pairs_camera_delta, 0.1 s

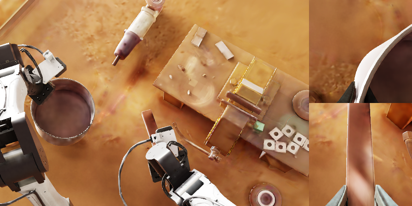R 19 139 1064, -22 -27 94, 95 -27 15, 30. L -318 -51 1150, 18 -1 98, 73 67 -12, 9. Camera 1226, 0 -35 -94

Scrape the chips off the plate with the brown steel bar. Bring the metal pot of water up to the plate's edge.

R: position x=+5 y=-25 z=-22 rotation rx=+2.4 ry=-0.3 rz=+5.5 grip=-30 | L: position x=+14 y=-34 z=-28 rotation rx=+5.7 ry=-0.8 rz=-0.5 grip=-9
